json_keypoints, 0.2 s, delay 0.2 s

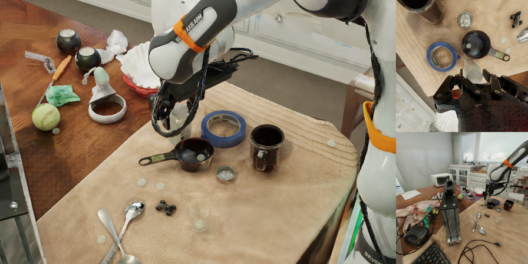R 511 -202 71, -2 0 -100, 53 85 -1, 64. Camera 38 814 1084, 28 -67 -68, -92 -38 0
{"arm": {"points": [512.8, -202.0, 190.6, 488.5, -237.8, 71.1, 532.7, -166.5, 70.2]}}

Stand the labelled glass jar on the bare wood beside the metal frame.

{"arm": {"points": [508.0, -204.5, 181.6, 486.7, -239.8, 61.5, 528.8, -167.9, 61.8]}}
